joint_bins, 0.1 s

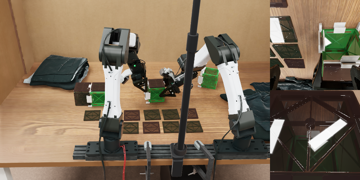R joints 20 129 80 -17 -55 -63, 389 29 42, -5 84 -54, 100 6 1, 78. L joints -13 105 78 -58 23 -105, 334 111 114, 1 -40 -92, 100 3 -1, 91. Camera -862 171 862, 84 -1 -54, -1 -100 0

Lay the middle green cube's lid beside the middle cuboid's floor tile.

128 128 128 128 128 128 185 125 136 138 127 129 124 255
